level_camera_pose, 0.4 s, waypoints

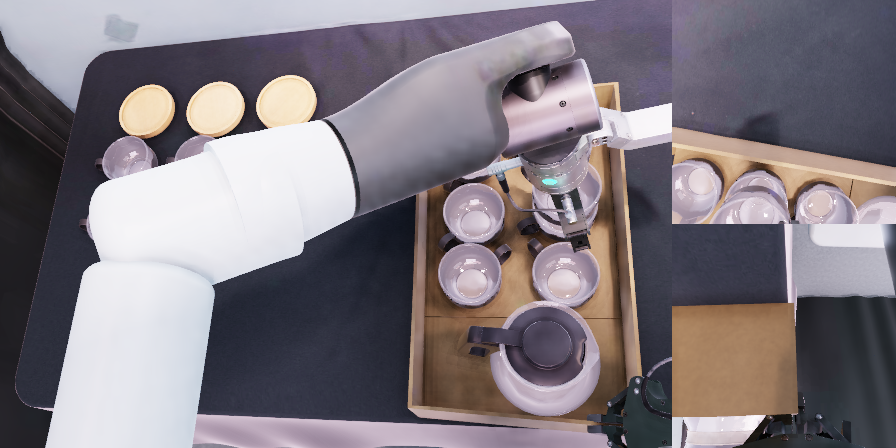R 83 792 77, -70 71 8, -12 0 -99, 3. L 80 767 301, 17 99 2, 12 0 -99, 4. Camera 875, -23 90 37, 97 25 0
R521698269430571508488500401003 L520692325517599502512500401004

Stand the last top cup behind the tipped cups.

R521698269429570508489500401000 L520685326517598502512500401000
